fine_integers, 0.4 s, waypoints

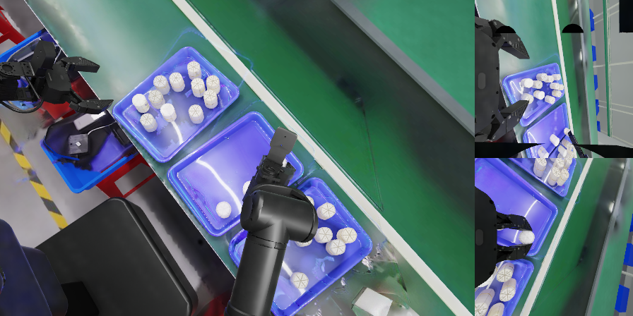R 615 -69 99, 44 25 -86, 49 -87 0, 36. L 356 365 155, 73 -13 -67, -17 -98 0, 108. Camera 374 -209 1021, 16 23 -96, 82 -58 0
61464,-6851,9885,-28159,-7410,-7607,3589,35598,36531,15515,27938,-2471,12511,10780

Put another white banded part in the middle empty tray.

61252,-6985,5380,-28172,-7444,-7523,0,35593,36518,15507,27941,-2470,12518,10780
